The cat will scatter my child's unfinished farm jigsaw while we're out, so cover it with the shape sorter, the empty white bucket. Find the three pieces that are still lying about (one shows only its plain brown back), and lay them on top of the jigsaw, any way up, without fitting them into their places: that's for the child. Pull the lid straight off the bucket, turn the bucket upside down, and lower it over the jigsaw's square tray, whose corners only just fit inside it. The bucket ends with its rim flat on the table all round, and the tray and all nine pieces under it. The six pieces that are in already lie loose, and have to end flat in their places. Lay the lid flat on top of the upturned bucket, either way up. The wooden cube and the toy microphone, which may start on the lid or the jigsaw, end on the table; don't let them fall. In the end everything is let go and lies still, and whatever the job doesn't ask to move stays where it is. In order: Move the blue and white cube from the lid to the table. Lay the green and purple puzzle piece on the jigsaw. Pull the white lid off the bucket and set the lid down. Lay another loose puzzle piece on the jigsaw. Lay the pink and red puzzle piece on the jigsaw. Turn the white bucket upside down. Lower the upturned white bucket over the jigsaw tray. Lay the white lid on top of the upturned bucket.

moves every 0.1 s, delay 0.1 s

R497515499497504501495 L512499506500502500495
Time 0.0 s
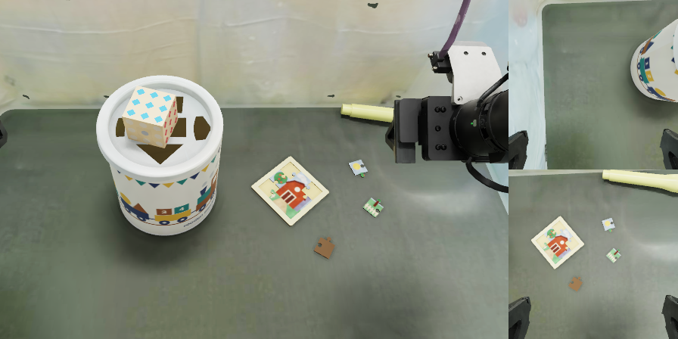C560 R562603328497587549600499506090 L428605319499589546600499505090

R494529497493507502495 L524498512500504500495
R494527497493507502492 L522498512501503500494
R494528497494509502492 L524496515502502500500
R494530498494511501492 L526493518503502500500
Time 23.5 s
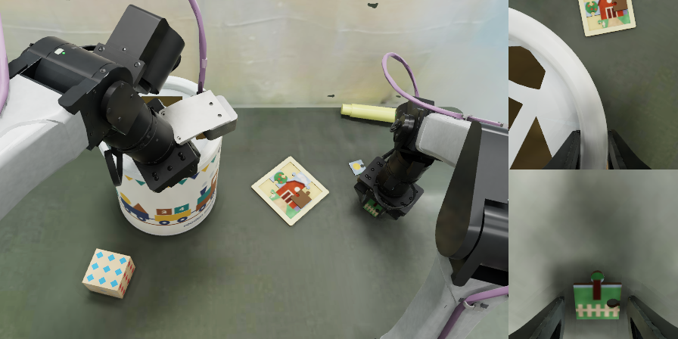C560 R575680341500600500574500433040 L489628326536591522554500416018

R500504500500500500492
R500504500500500500492
R500504500500500500492
R500504499499500500492
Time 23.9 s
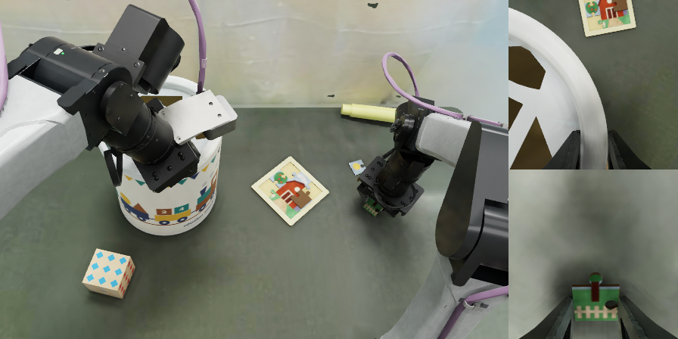C560 R575680341500600500574500433029 L489628326536591523554500416018

R500504499499500500492
R500504499499500500495
R500504499499500500495
R500504499499500500506
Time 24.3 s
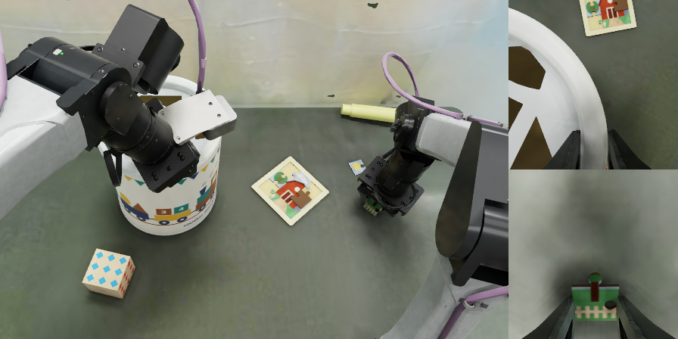C560 R575680341500600500574500433028 L489628326536591523554500416018

R500504499
R500504499
R500504499
R499504499
R499504499
R499504499
R500504499
R500504499
R500504499
R500504499
R500504499
R500504499
R499504499
R499504499
R498491500
R498478500
R483469507499499501500
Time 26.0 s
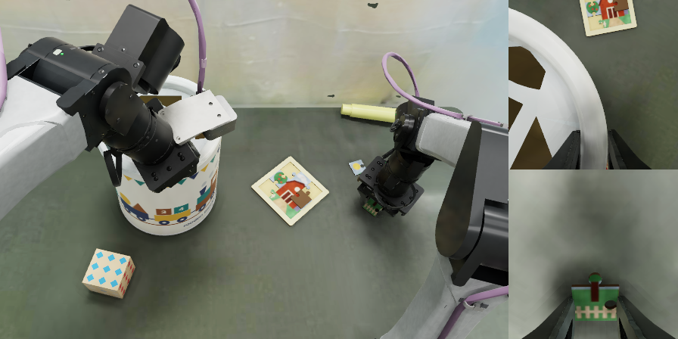C560 R575680341500600500574500433028 L489628326535591523554500416018

R469460514500498501500
R457461519502497500500
R454467516501498500500
R457472512500499500500
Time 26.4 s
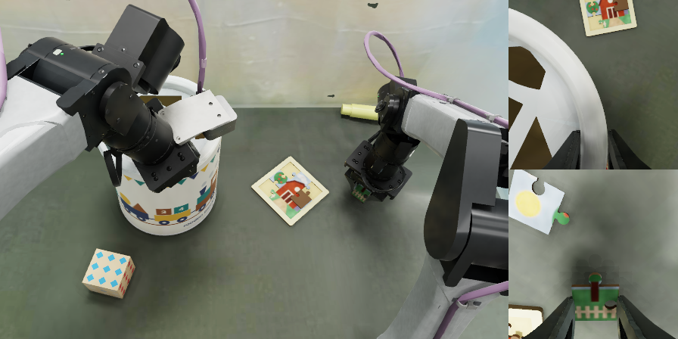C560 R566673346500600500577500436028 L489628326535591523554500416018

R471476509
R471482509
R467486509499501500500
R461486512
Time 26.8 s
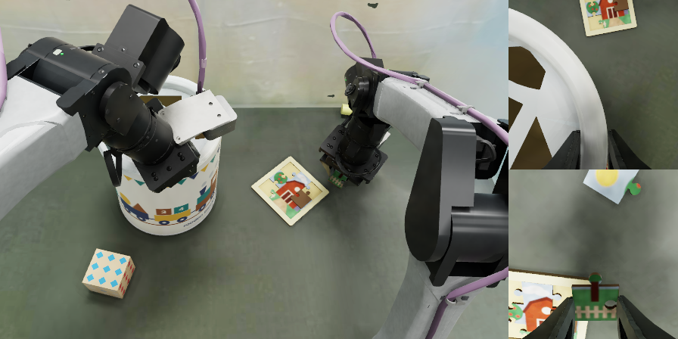C560 R554669350500600500579500438028 L489628326535591523554500416018

R468486510500500500500
R475493508500501500500
R482500505500501500500
R484504505
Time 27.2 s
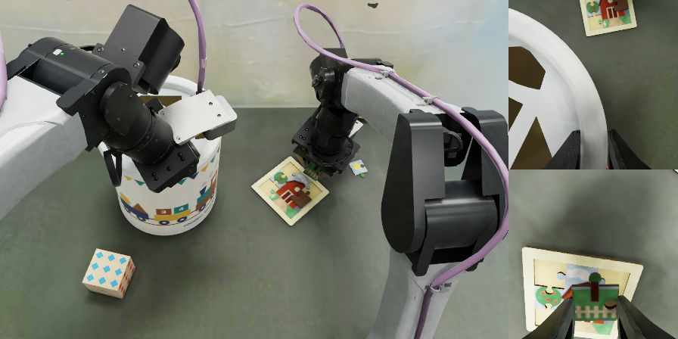C560 R544669354500600499580500441028 L489628326535591523554500416018

R488505506
R491503507503501501500
R496502507503501501500
R498500505503501501500
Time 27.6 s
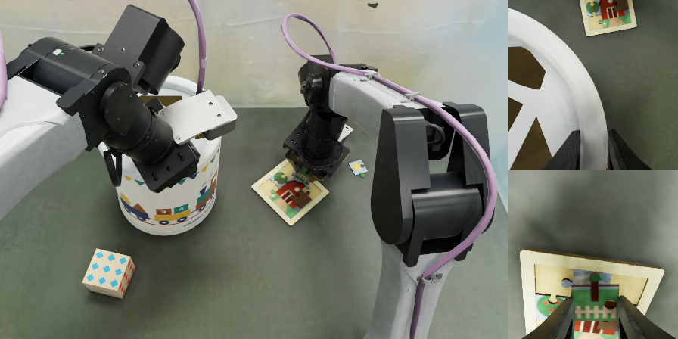C560 R541674354500600498580499440028 L489628326535591523554500416018

R499501502
R499502501
R499502501
R499503502
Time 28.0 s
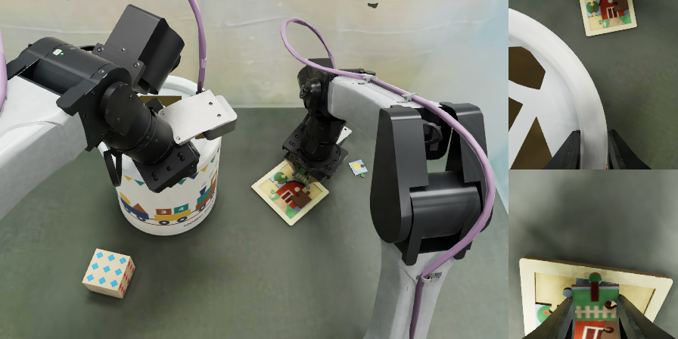C560 R541676355500600500580500440028 L489628326535591523554500416018

R499502501
R499499502
R499496501
R499494501
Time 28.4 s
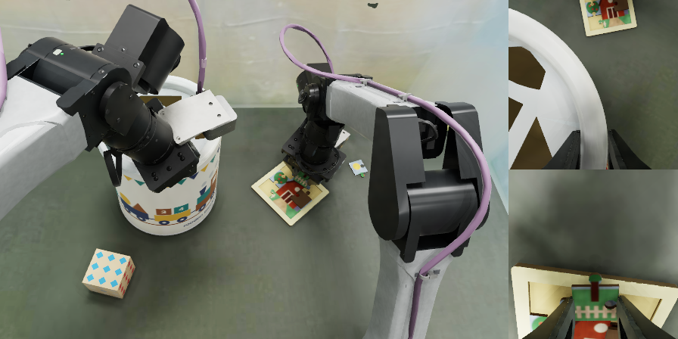C560 R541678355500600500580500440028 L489628326535591523554500416018

R499494501
R499494500
R499494500
R499494500
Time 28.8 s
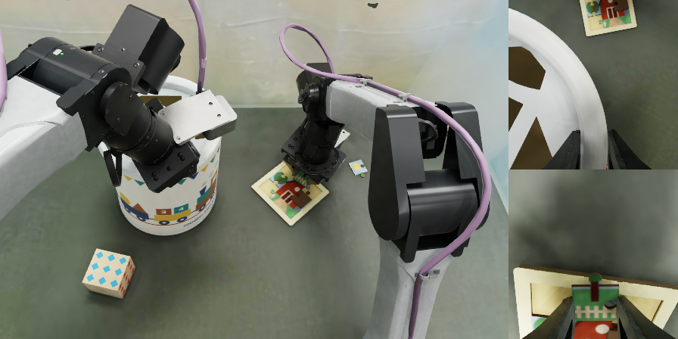C560 R541678355500600500580500440028 L489628326535591523554500416018

R500494500
R500495500
R500495501
R499495501
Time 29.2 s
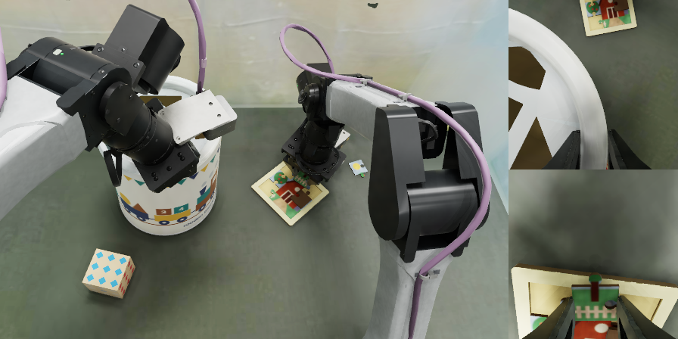C560 R541678355500600500580500440028 L489628326535591523554500416018

R500495501
R500495501
R499495502501500500514
R499495502501500500513
R499495503502500500508
R499496504
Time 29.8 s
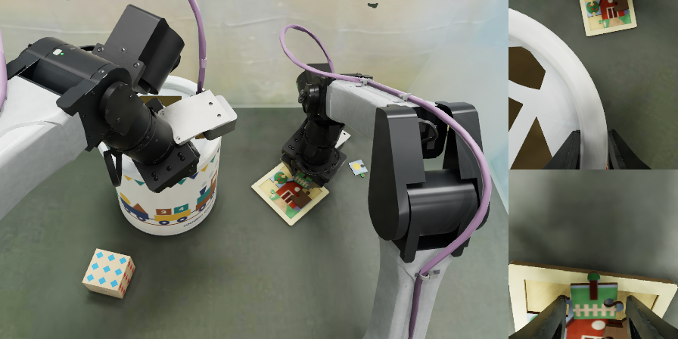C560 R541678354500600498580499440040 L489628326535591523554500416018

R499497503
R499499503
R499500502
R499501502
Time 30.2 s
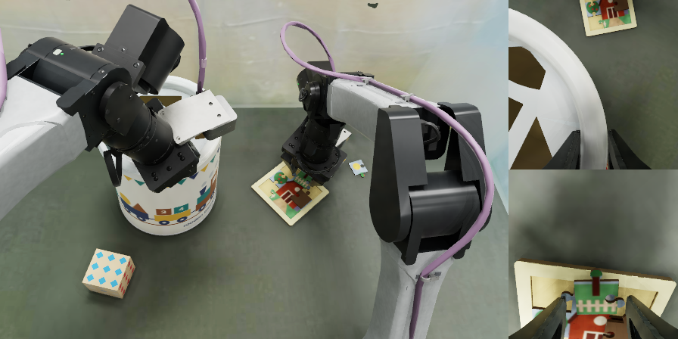C560 R541677354500600500580500440040 L489628326535591523554500416018

R501486502 L500488500
R504472502 L500477500
R520456501504497498520 L506466499500502500500
R537448498506494496520 L513462498500504500500
R546455493505493495511 L525477492498509501500
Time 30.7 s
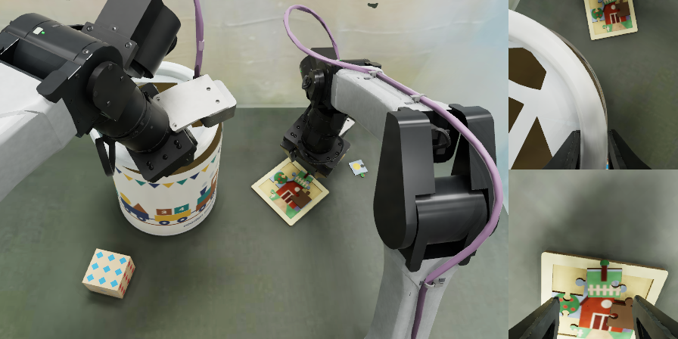C560 R541668357499600505580503440054 L488618327534590527555504416018

R550466492503493493500 L538492486496513502500
R546477491501492493500 L544501484495516503500
R532489491499492494500 L535504490496512502500
R532487492500492494500 L536503493498512501500
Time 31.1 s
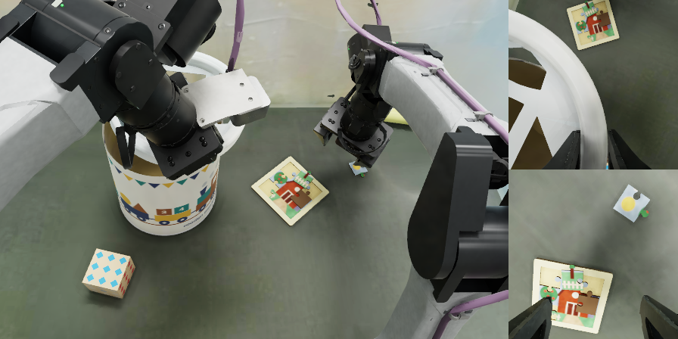C560 R555655356502599512582505443060 L497612322534591523544505411018

R535484493502492494500 L539504492499513501500
R541479494503492494500 L549504489500515500500
R536483494502493494500 L543505492500513500500
R535484494502492494500 L542509493499512500500
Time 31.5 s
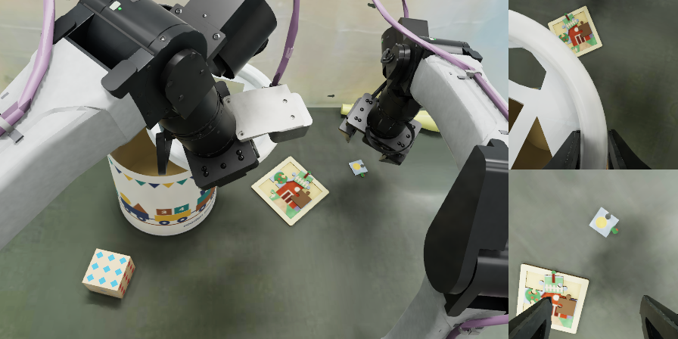C560 R565648354505598517584505447060 L507611317534592519533507406018

R536483495502492494500 L543512494499512500500
R540478496504491494500 L550514492499514500500
R533481498504493494500 L543514493499512499500
R532480497504492495500 L542517494498512498500
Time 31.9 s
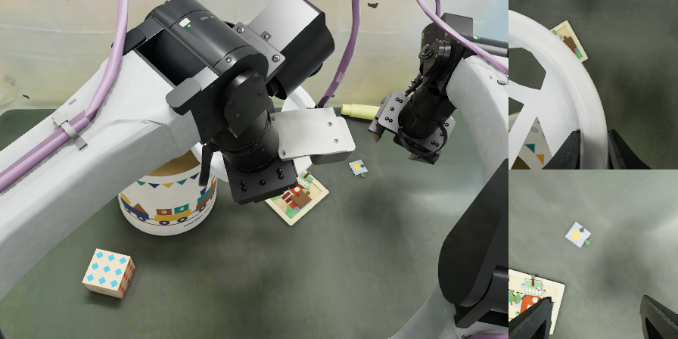C560 R575643353508598520587503450060 L517613314534593516523508403018

R532481497504492495500 L542521494498513498500
R537479497504492495500 L550525493499515497500
R532482497504493496500 L546522495499514497500
R526483498503493496500 L546524495499514496500
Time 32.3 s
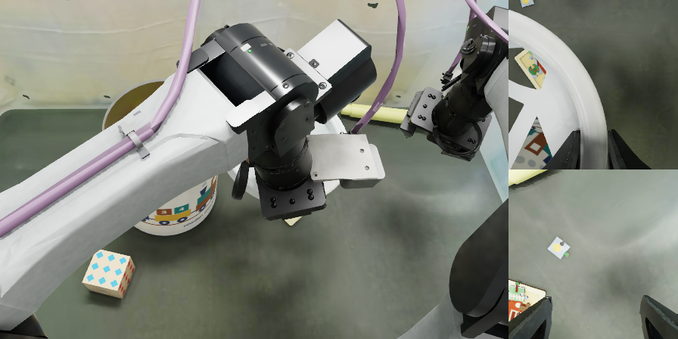C560 R586636351512596525588501453060 L525618310532594511513507401018

R521486498503492497500 L546526496498514495500
R523485498503492497500 L551530493497515494500
R518488498503493498500 L545526493497514494500
R512492499502495499500 L545528492497514494500
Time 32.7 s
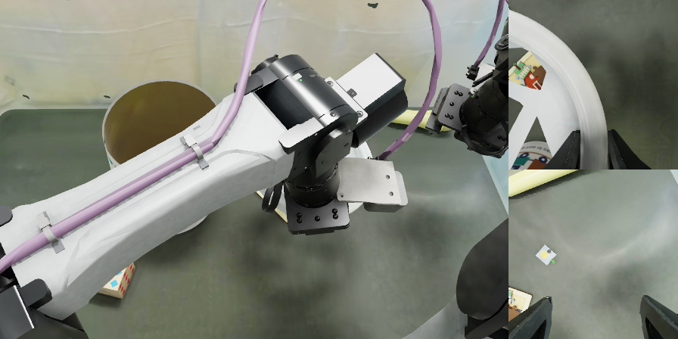C560 R593631350514595529590500457060 L534625308532595506503506400018

R504497501501495500500 L545528492497514493500
R501500502500496500500 L549533490497515493500
R501500502 L544530491497514494500
R501501502 L544531490497514494500
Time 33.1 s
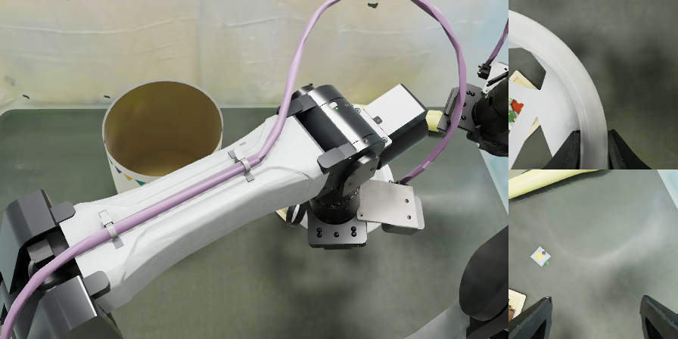C560 R595630350514594530591499459060 L542633306532595502494504400018

R502501502 L544531490497514493500
R501501502 L547535488496515493500
R501501502 L541530488496513493500
R500502501 L541532487496514493500
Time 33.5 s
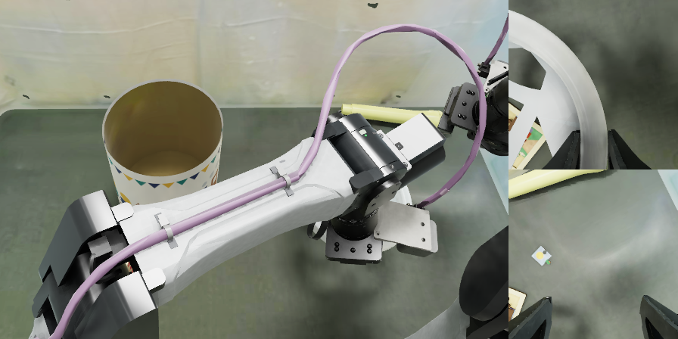C560 R595629350514594531592499461060 L550642303532595498484503401018

R500503501 L541533487496515493500
R500503501 L545538486496516492500
R501503501 L538533486496514493500
R501503501 L535536484496515493500
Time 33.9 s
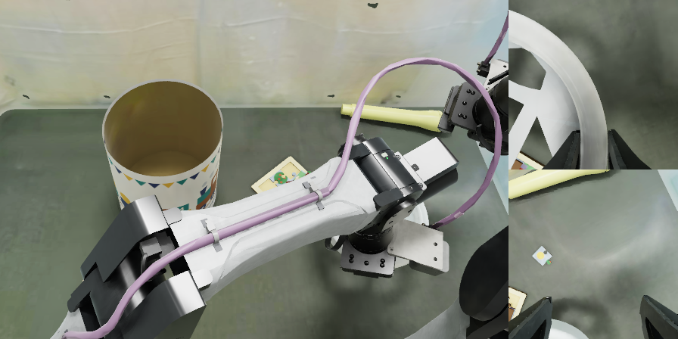C560 R595629350514594531592499461060 L558650301533594493475502403018

R501503501 L536535484496515493500
R501503500 L539539484496516492500
R500502500 L535537485496515493500
R500501500 L527537485496512494500
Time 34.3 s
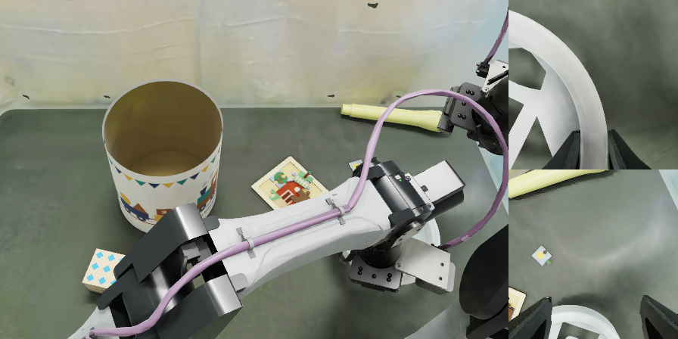C560 R595630350514594531592499461060 L564659298533594489465501406018

L522532488496510493500
L520529490496508493500
L517532489496508494500
L514532488495507496500
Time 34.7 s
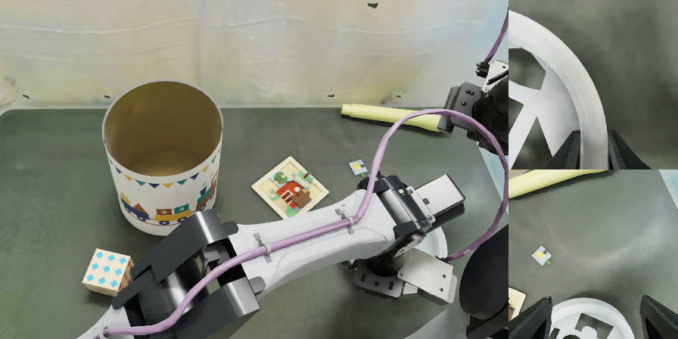C560 R595630350514594531592499461060 L568665298535593488460503408018

L511532487495507497500
L511529487495506497500
L510528487495506497500
L510529488494505497500
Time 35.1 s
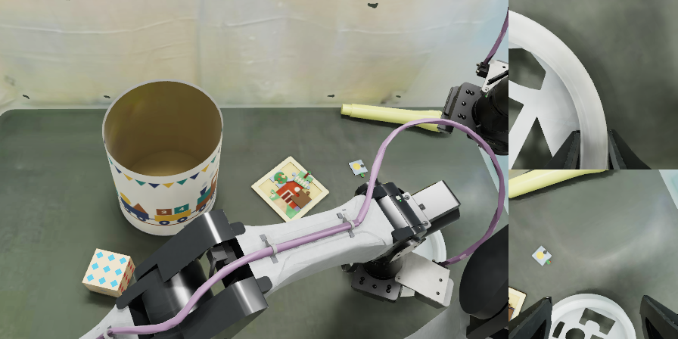C560 R595630350514594531592499461060 L569668298536593488459504409018

L509530488494505498500
L508530488494505498500
L507527487494505498500
L507524487495505498500
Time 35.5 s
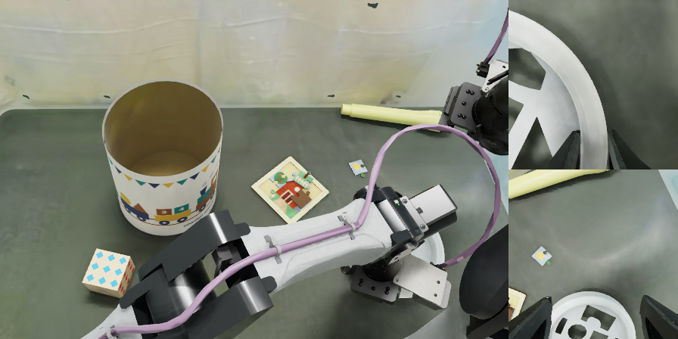C560 R595630350514594531592499461060 L569671298536593488459504409018

L508521488495505497500
L508520488495505497500
L507519488495505498500
L507519488495505498500
